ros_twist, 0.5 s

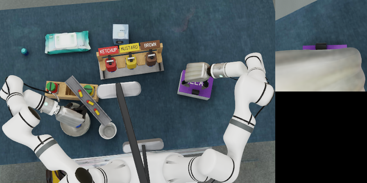R 330 -258 118, -55 -4 -84, 30 92 -24, 52, tips -20 89 127, -33 137 146, -32 81 87, -42 81 67, -56 83 54. L 286 243 142, 47 -28 -84, -79 -56 -25, 17, tips -4 97 115, 13 118 143, 18 80 84, 35 78 77, 50 82 63. Camera 63 27 1569, 18 -2 -98, -11 -99 0

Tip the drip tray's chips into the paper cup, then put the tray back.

right_twist: {linear: {x: 0.000, y: 0.000, z: 0.000}, angular: {x: 0.00, y: 0.00, z: 0.00}}
right_gripper: {position: 0.058}
right_thumb: {thumb_x: 0.000, thumb_y: 0.000, thumb_z: 0.000}
right_index: {index_x: 0.000, index_y: 0.000, index_z: 0.000}
right_middle: {middle_x: 0.000, middle_y: 0.000, middle_z: 0.000}
right_ring: {ring_x: 0.000, ring_y: 0.000, ring_z: 0.000}
right_little: {little_x: 0.000, little_y: 0.000, little_z: 0.000}
left_twist: {linear: {x: -0.006, y: 0.026, z: -0.006}, angular: {x: 0.01, y: -0.02, z: -0.10}}
left_gripper: {position: 0.000}
left_thumb: {thumb_x: 0.000, thumb_y: 0.000, thumb_z: 0.000}
left_index: {index_x: 0.000, index_y: 0.000, index_z: 0.000}
left_middle: {middle_x: 0.000, middle_y: 0.000, middle_z: 0.000}
left_ring: {ring_x: 0.000, ring_y: 0.000, ring_z: 0.000}
left_little: {little_x: 0.000, little_y: 0.000, little_z: 0.000}
